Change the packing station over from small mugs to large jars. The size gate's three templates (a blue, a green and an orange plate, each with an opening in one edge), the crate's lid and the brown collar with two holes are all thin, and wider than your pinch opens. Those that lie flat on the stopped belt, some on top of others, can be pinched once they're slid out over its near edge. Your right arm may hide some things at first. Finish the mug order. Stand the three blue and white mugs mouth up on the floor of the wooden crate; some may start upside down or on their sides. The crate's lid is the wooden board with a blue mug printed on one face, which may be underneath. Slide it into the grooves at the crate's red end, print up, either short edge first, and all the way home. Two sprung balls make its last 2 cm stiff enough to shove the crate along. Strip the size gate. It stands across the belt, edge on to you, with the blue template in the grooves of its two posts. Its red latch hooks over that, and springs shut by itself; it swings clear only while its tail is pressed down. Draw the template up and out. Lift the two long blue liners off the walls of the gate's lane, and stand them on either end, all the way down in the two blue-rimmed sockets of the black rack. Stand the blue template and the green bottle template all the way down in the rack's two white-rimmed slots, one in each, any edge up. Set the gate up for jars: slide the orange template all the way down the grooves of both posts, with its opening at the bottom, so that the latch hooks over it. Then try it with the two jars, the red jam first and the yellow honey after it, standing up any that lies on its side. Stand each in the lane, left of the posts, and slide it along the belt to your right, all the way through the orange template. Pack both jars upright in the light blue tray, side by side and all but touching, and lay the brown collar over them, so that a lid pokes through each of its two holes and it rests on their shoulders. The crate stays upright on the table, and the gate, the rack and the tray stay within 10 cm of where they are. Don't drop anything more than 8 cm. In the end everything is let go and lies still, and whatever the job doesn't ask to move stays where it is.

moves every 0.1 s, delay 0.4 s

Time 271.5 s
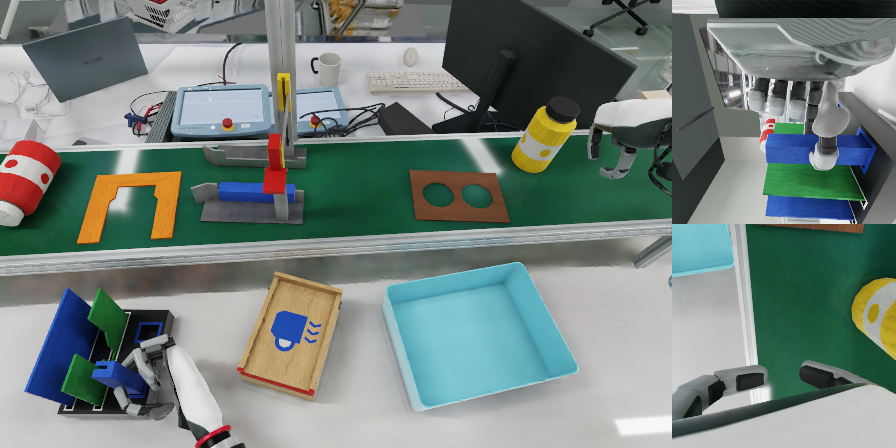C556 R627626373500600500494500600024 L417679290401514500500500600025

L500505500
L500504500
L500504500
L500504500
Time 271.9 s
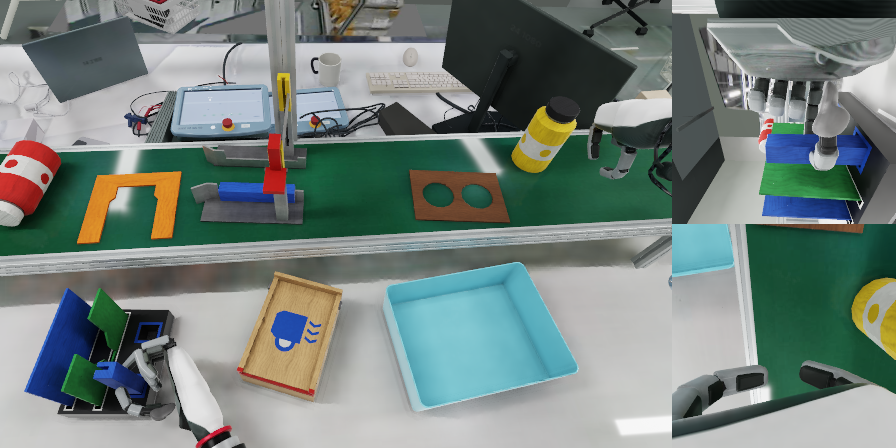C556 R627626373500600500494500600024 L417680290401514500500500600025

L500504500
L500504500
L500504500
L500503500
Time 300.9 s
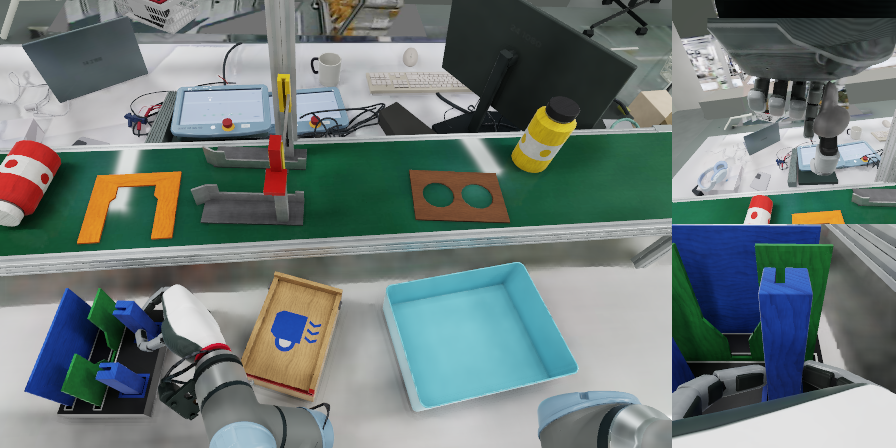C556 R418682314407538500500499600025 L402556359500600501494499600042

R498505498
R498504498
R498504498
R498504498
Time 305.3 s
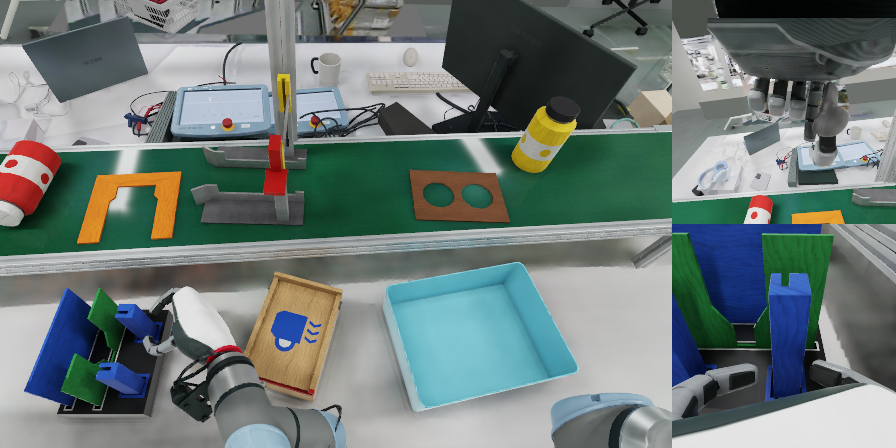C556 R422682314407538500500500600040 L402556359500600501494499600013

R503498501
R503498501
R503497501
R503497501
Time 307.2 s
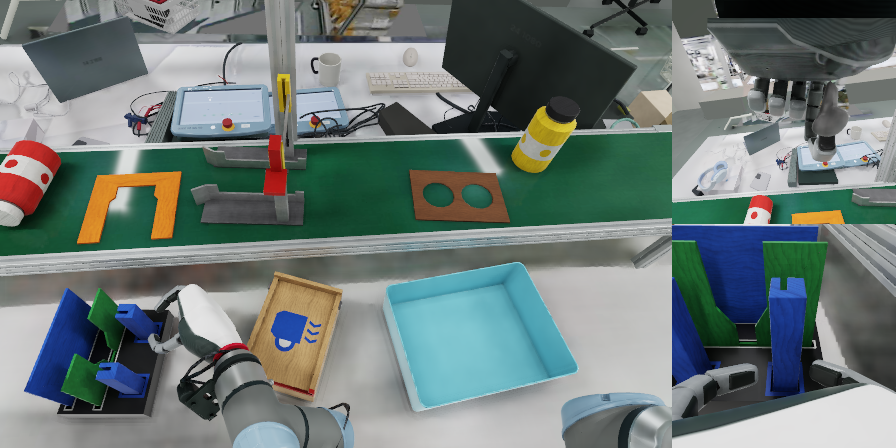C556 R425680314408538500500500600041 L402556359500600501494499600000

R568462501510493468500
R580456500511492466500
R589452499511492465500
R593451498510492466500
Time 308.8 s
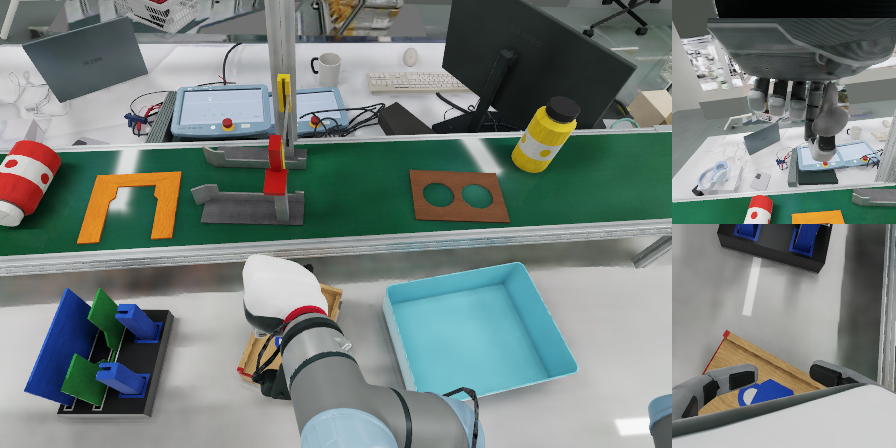C556 R472655313452588501478487597041 L402556359500600501494499600000

R515496523501501496500
R532492548502501492500
R555485576502502487500
R580476602502504483500
R569479586502503486500
R588469598501504483500
R567475572501503488500
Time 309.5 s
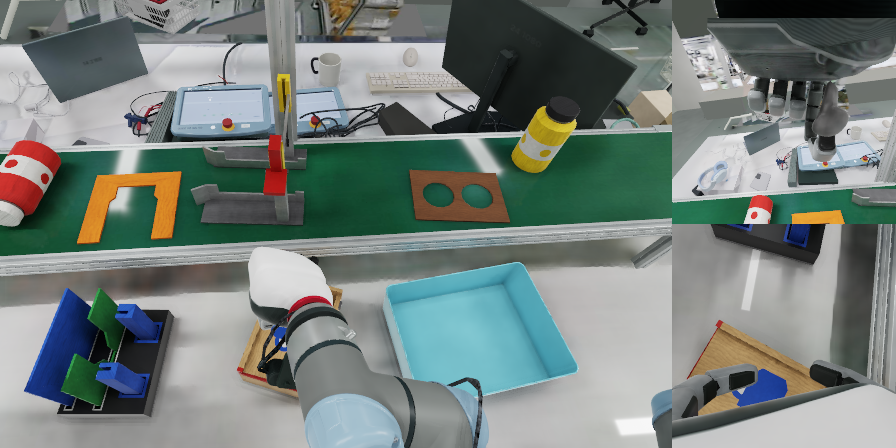C556 R477654320456590502478487597041 L402556359500600501494499600000

R590463586500505485500
R613450596499506483500
R596457578499506486500
R616444583498507484500
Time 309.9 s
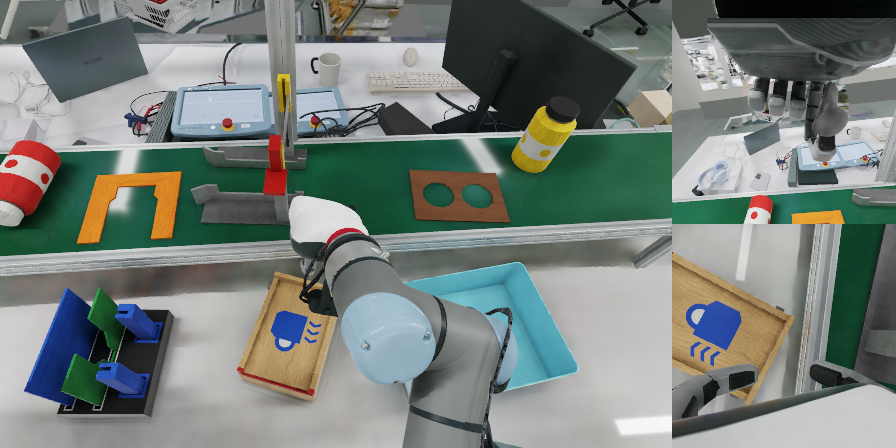C556 R494648340467594504479489597041 L402556359500600501494499600000

R586457558499505489500
R604446561498506488500
R617436559497507488500
R596447546497506490500
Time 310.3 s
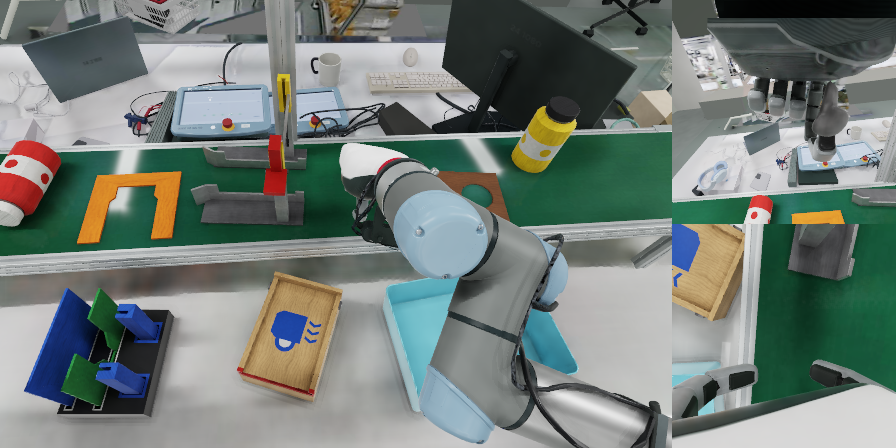C556 R517639361480598505482491598041 L402556359500600501494499600000

R603441542496507491500
R598442534496506492500
R592445528496506493500
R575454520497505495500
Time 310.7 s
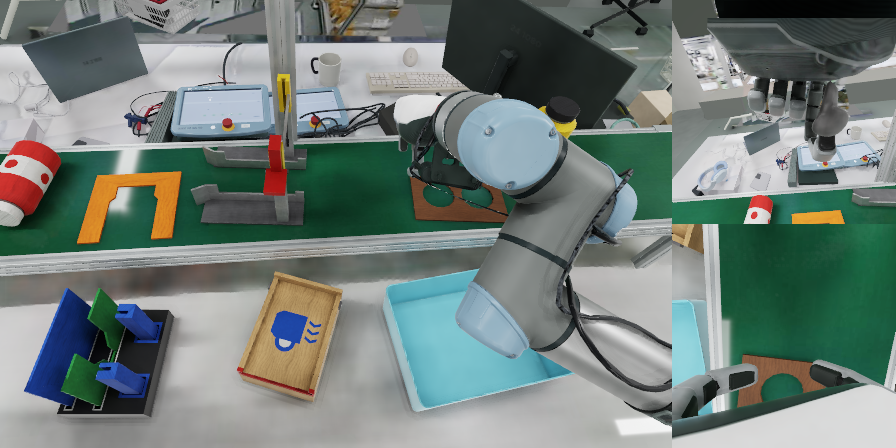C556 R542626376491599504486495599041 L402556359500600501494499600000

R551469513498503497500
R530481507
R516490503
R507496501
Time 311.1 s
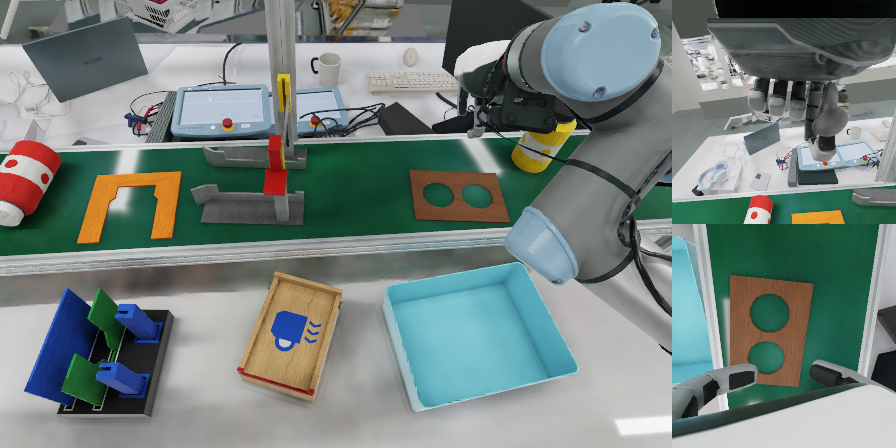C556 R566612385498600501491498600041 L402556359500600501494499600000

R503498500
hold
hold
hold
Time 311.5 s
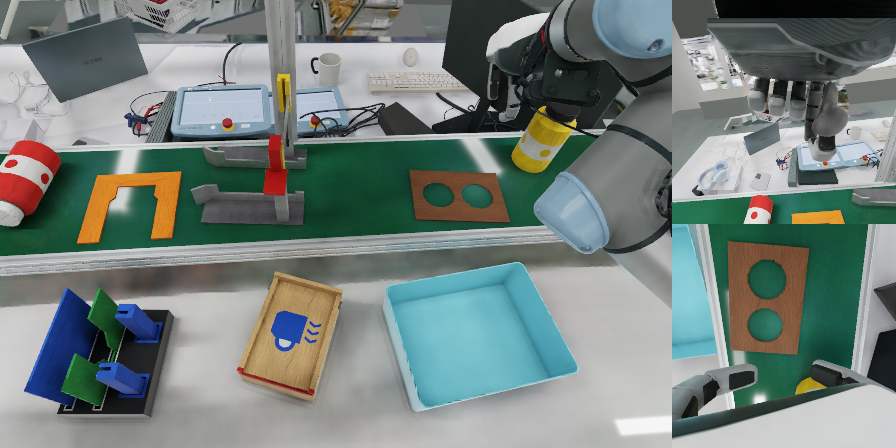C556 R575606387500600500493500600041 L402556359500600501494499600000

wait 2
L499506503
L498522512
L495548524499499500500
L493580535
L490613542
L491597534
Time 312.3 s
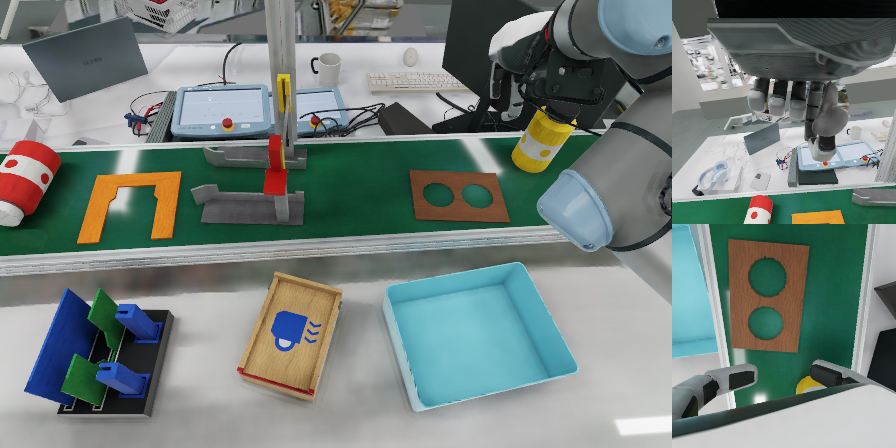C556 R576606387500600500493500600041 L402556359500600501494499600000

L490619531
L488638523
L490614516
L487631508
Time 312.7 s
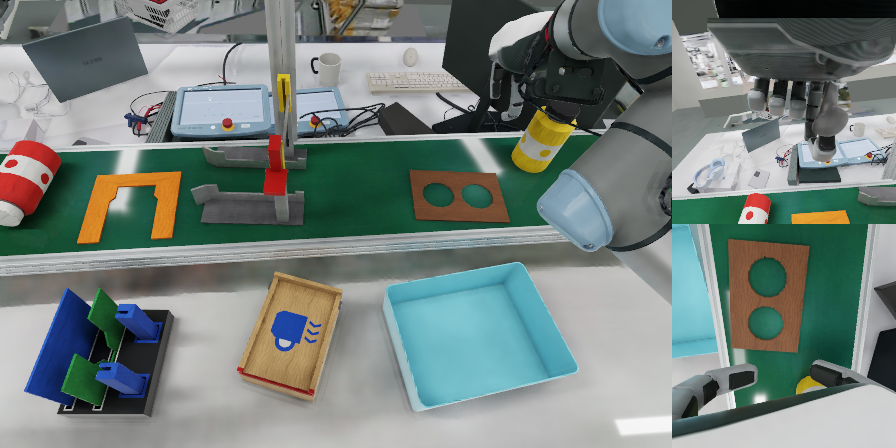C556 R576606387500600500493500600041 L400575368499600500493500600000

L485640496
L487613494
L485618484
L483613477
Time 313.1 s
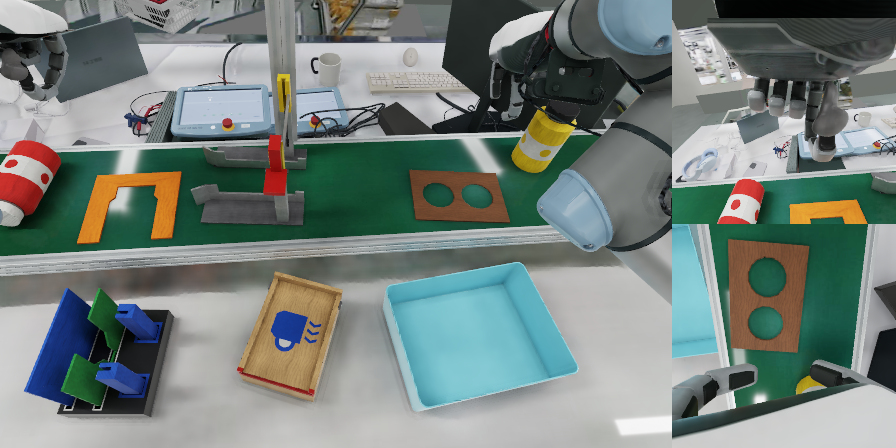C556 R576606387500600500494500600041 L398604374499600500493500600000

L483605473501501499500
L485585475
L489558481
L493534488
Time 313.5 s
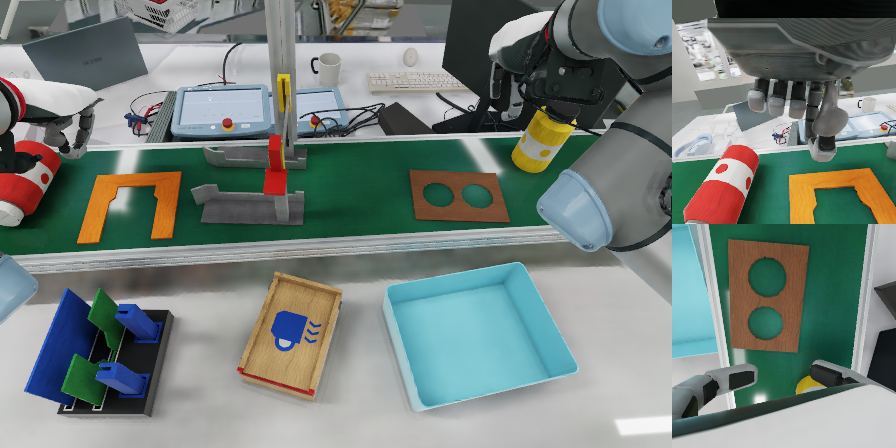C556 R576606387500600500494500600041 L395630373499600500493500600000

L496518493
L498510496
L500505498
L500503499
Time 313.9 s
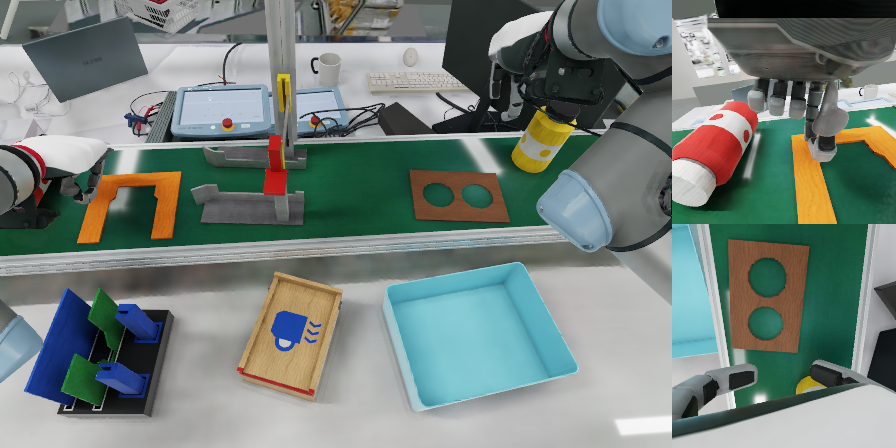C556 R576606387500600500494500600041 L391651367500600501494499600000

L500502499
hold
hold
hold
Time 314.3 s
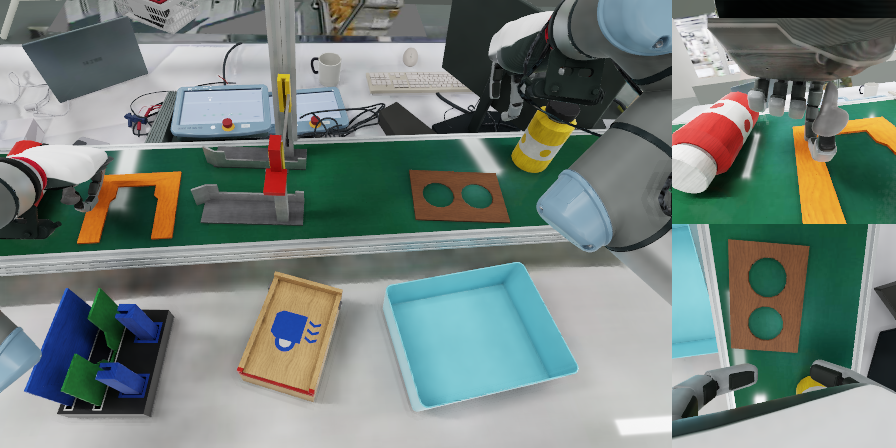C556 R576606387500600500494500600041 L390654366500600501494499600000

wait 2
L500502501
L500504502
L500506502
L500507502
L501506502
L501506502
L501505502
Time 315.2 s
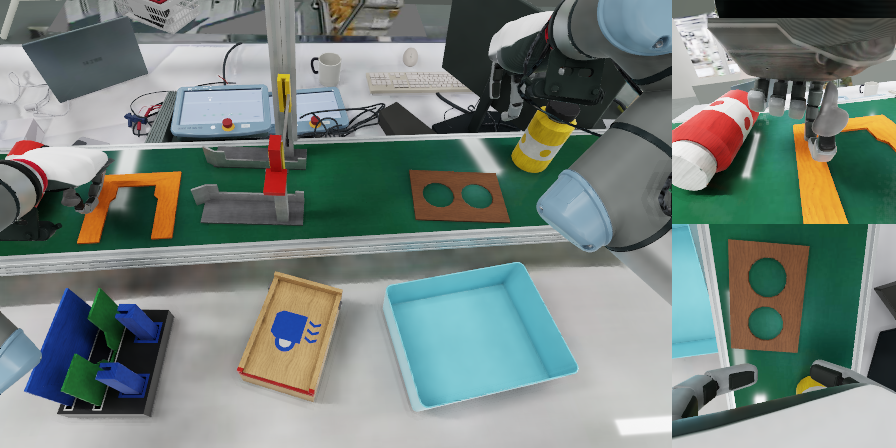C556 R576606387500600500494500600041 L390655366500600501494499600000

L501505502
L501504501
L501504501
L501504501
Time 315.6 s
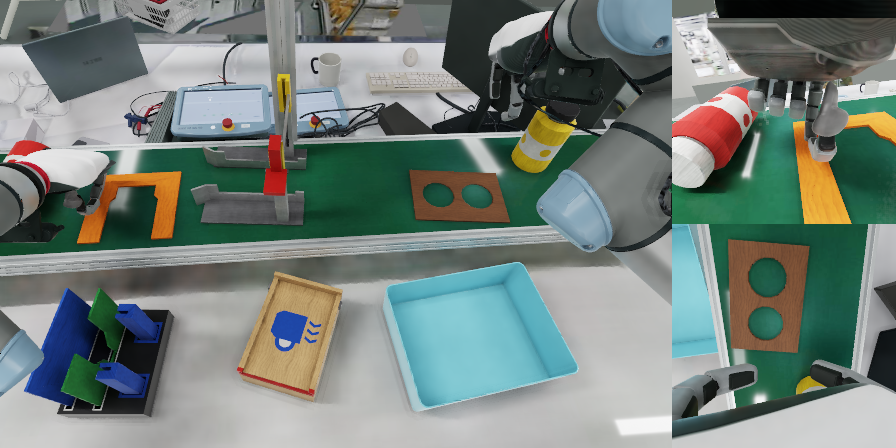C556 R576606387500600500494500600041 L390656366500600501494499600000

L501504501
L501504501
L501504500
L501504500
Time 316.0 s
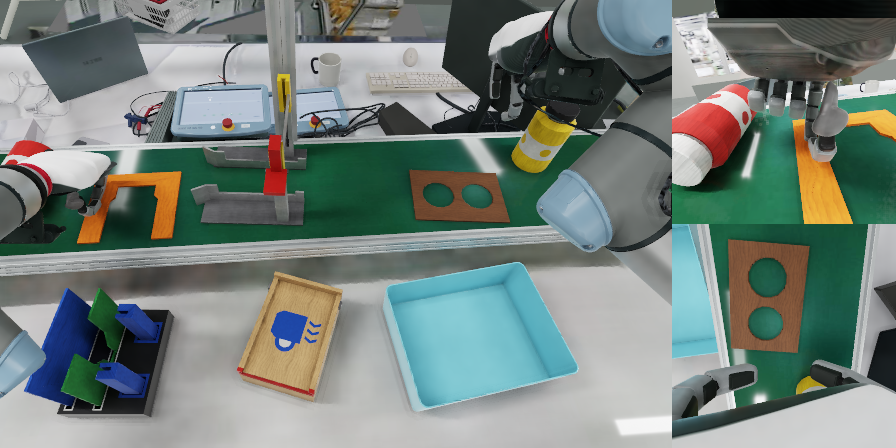C556 R576606387500600500493500600041 L390658366500600501494499600000

L501504500
L500504500
L500504500
L500504500
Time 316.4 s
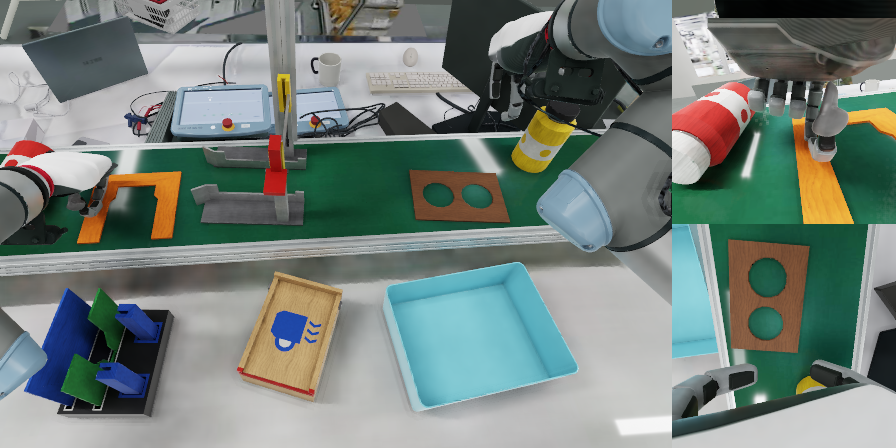C556 R576606387500600500493500600041 L390659367500600501494499600000

L500503500
L500502500
hold
hold
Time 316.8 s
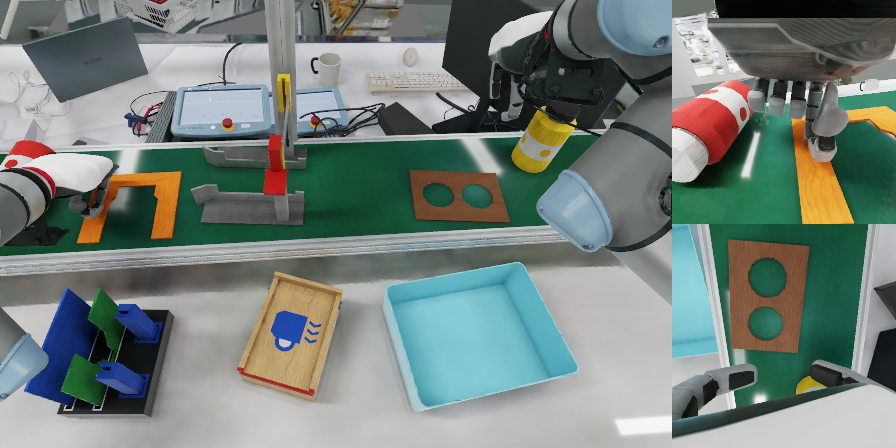C556 R576606387500600500493500600041 L390660367500600501494499600000

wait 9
L500502498
L501502496
L501502493
L502502490
L503502488
L503502487
L504502487
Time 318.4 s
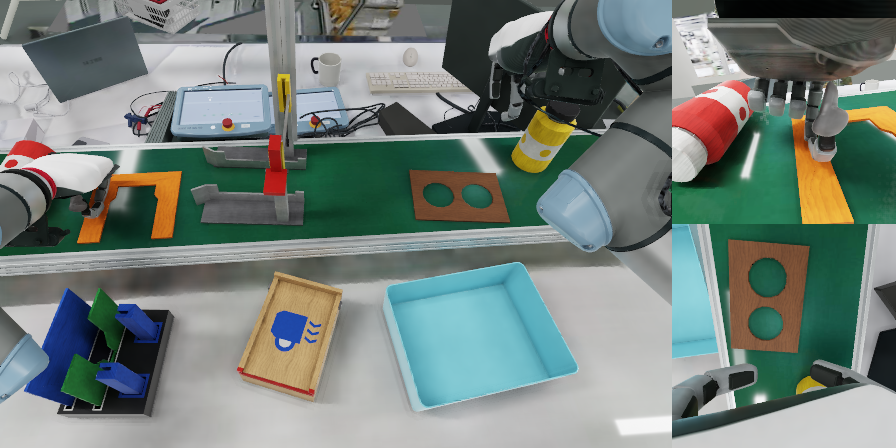C556 R576606387500600500493500600042 L390660367500600501494499600000

L504502487
L504502487
L504502487
L503502487
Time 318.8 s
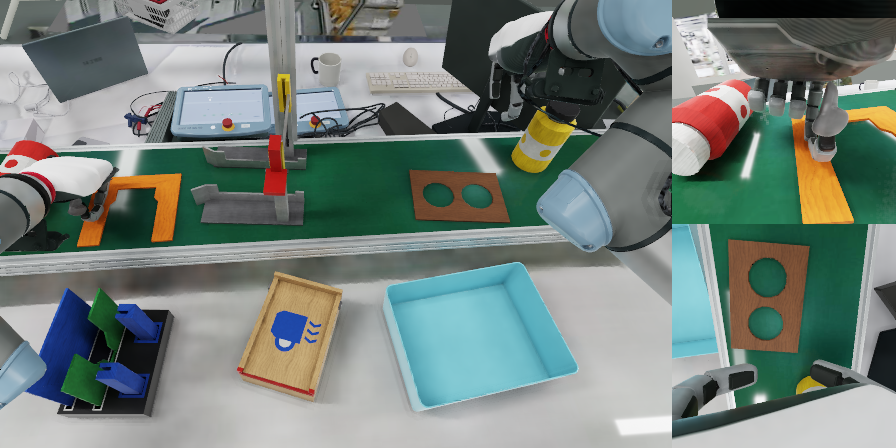C556 R576606387500600500493500600042 L391660364500600501494499600000

L503502487
L503502487
L503502487
L504502486
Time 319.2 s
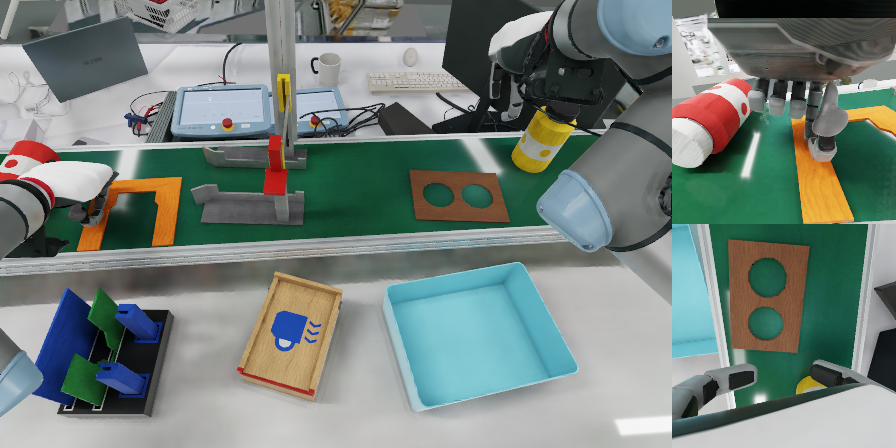C556 R576606387500600500493500600042 L391660362500600501494499600000

L504502486
L504502486
L504502487
L503502487
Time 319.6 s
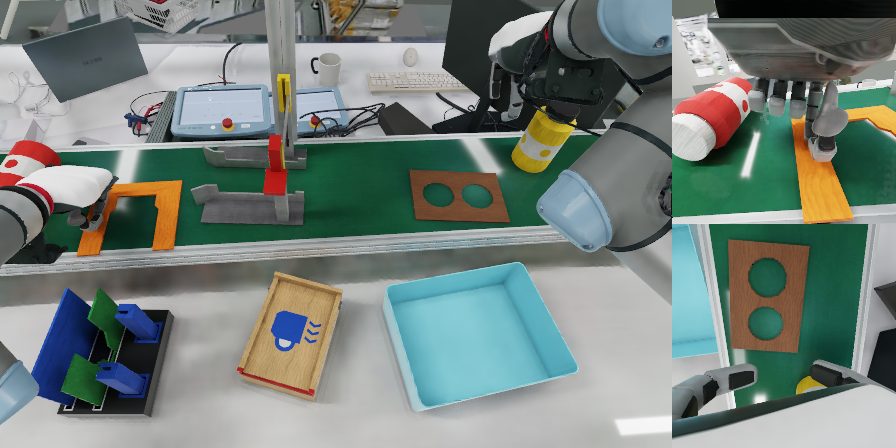C556 R576606387500600500493500600042 L392660359500600501494499600000

L503502487
L503502487
L503502486
L503502486
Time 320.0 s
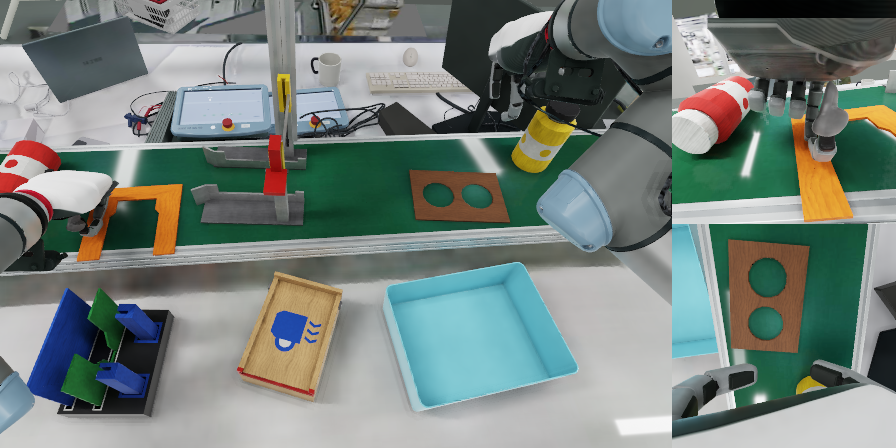C556 R576606387500600500493500600042 L393660356500600501494499600000

L504502486
L504503487
L504503487
L503503487
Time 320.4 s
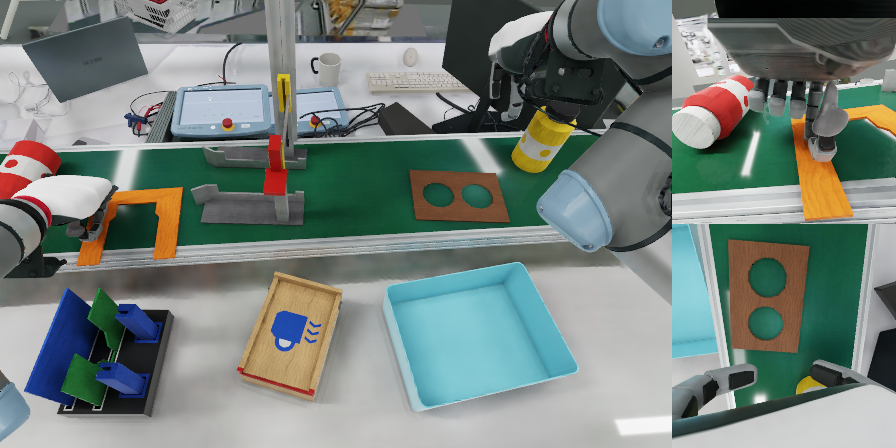C556 R576606387500600500493500600042 L394660354500600501494499600000

L503503486
L503503486
L503503486
L503502486
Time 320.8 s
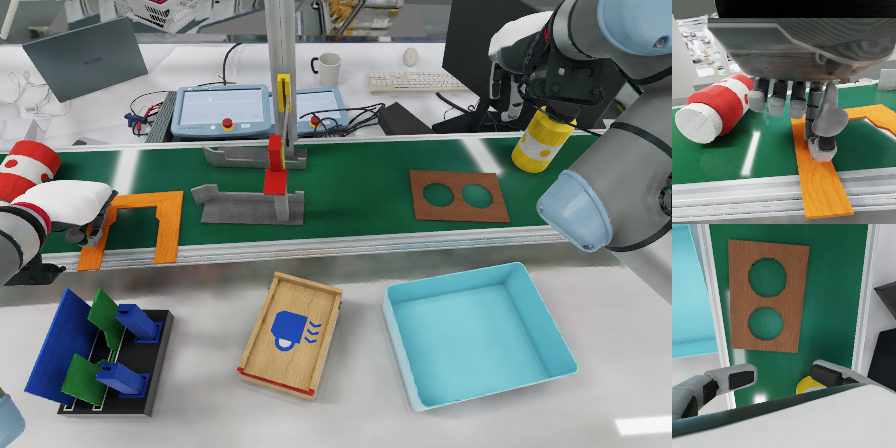C556 R576606387500600500493500600042 L394660351500600502494498600000

L503502486
L503503486
L503503486
L503503486
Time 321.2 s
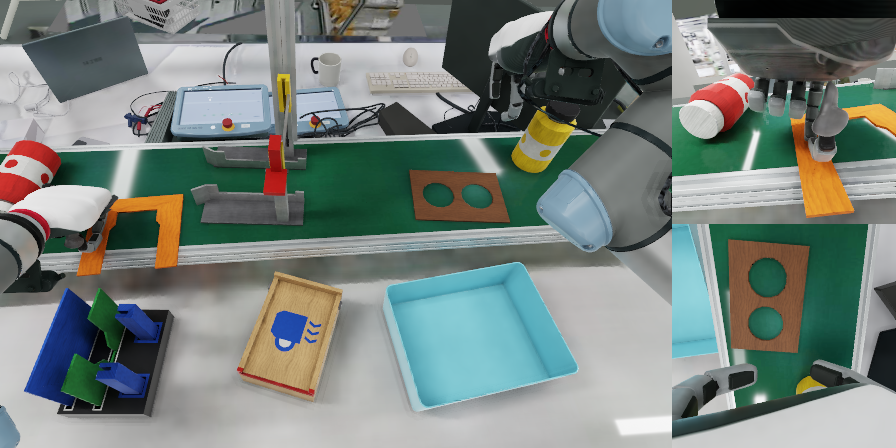C556 R576606387500600500493500600042 L395660348501600502494498600000

L503503486
L503503486
L500500500500500500500
L500500500
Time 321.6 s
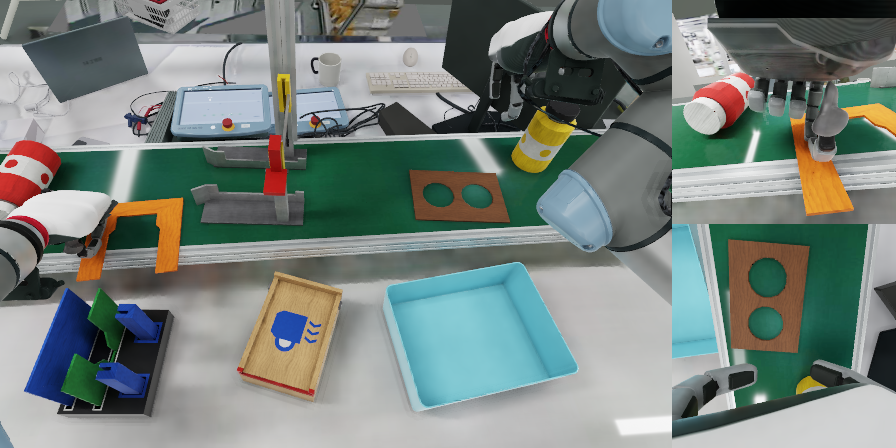C556 R576606387500600500493500600042 L396660345501600502494498600000

hold
hold
hold
hold
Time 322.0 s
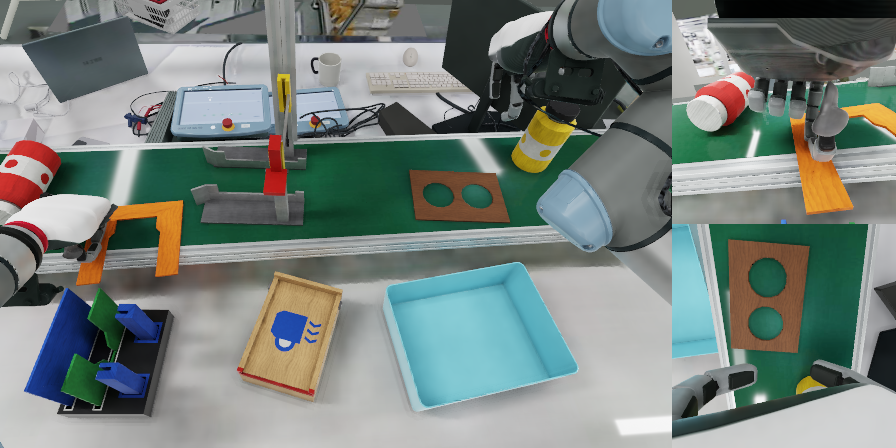C556 R576606387500600500493500600042 L396660343500600502494498600000

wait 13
L500501499
hold
L500502498499500501500
L500502497
L500502495
L501502494
L502502492
L502502491
L502502490
L502502490
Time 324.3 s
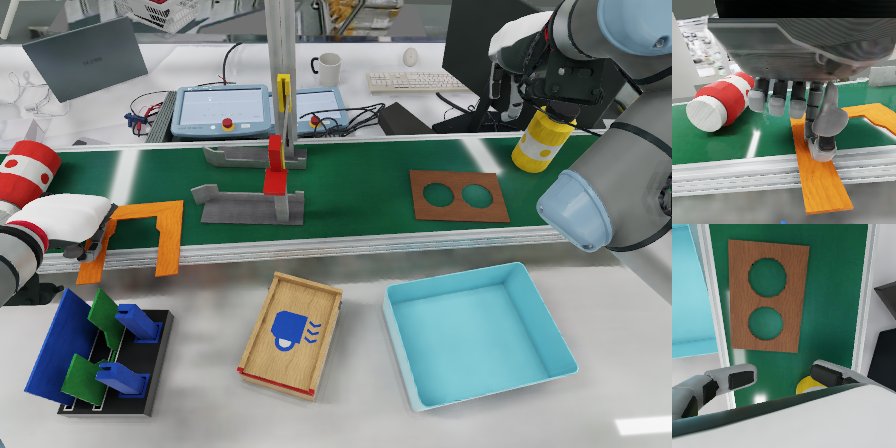C556 R576606387500600500493500600042 L396660344500600502494498600000

L502498491
L501494493
L501488495499500500514
L501482497499500500510
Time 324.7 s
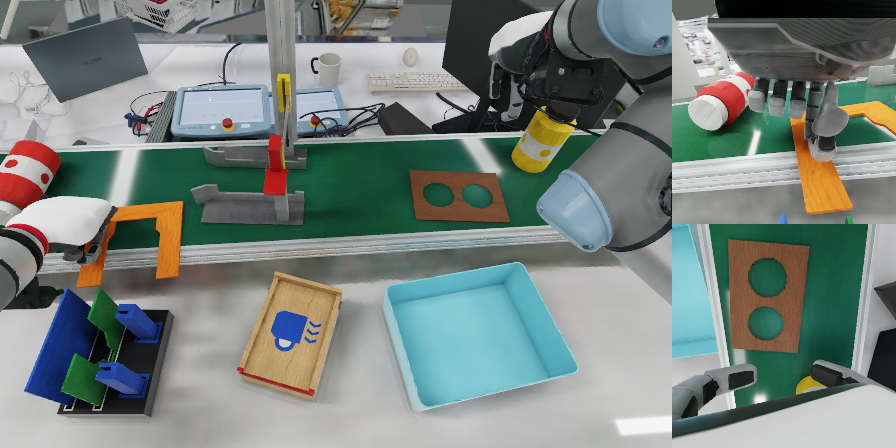C556 R576606387500600500493500600042 L397660342500600501494499600000

L501479499500500500507
L501477500500500500520
L501477500500500499520
L501482500500500499514
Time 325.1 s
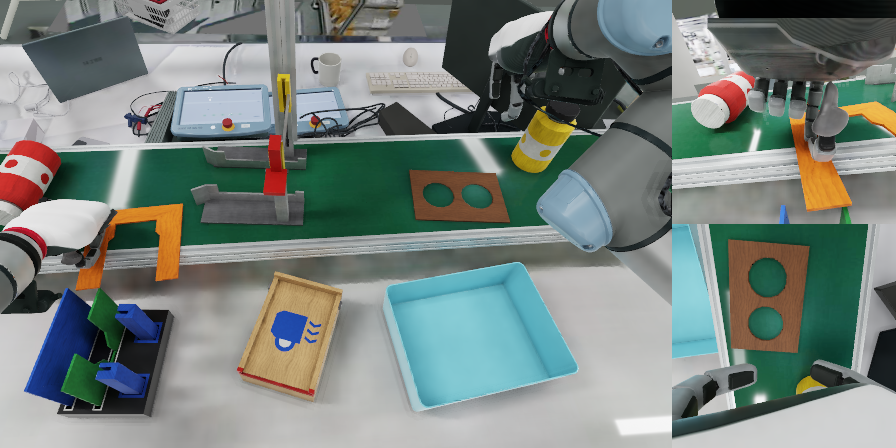C556 R576606387500600500493500600042 L397659340500600501494499600002

L501487500500500499506
L501491500
L501494500
L501496500
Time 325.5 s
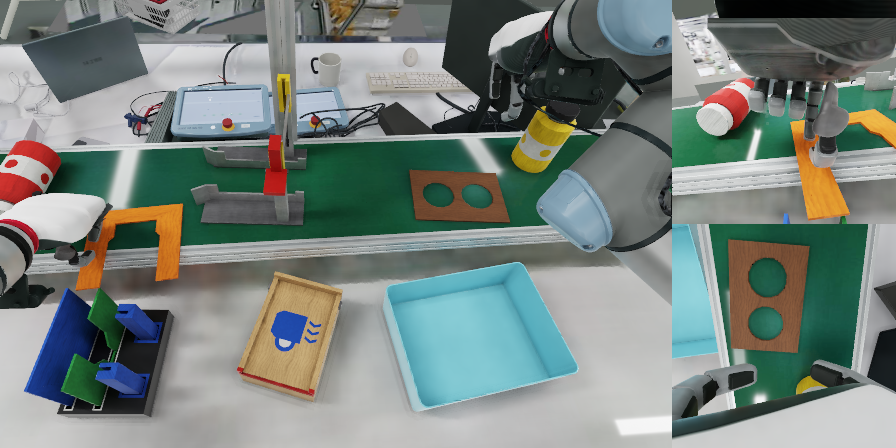C556 R576606387500600500493500600042 L397654340500600500494500600019

hold
hold
hold
hold
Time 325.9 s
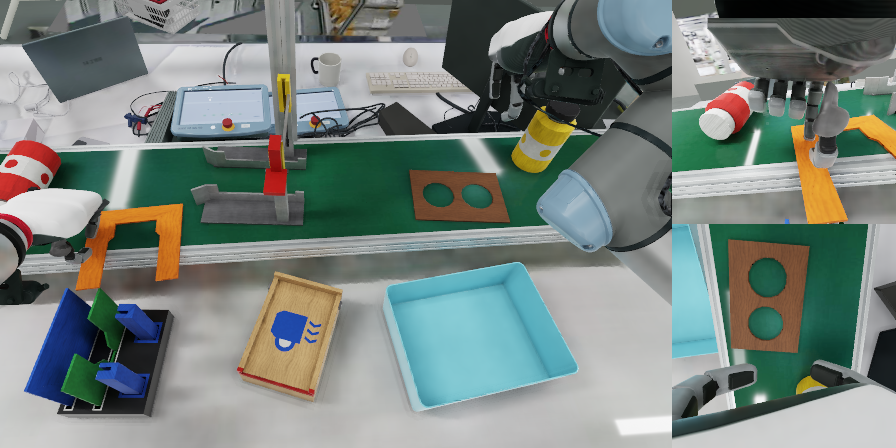C556 R576606387500600500493500600042 L397652340500600500494500600021

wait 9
L503500498499502501500
L514501492497507501500
L529501482493514502500
L548499469489524502500
L566495456486534503500
L580491443484544504500
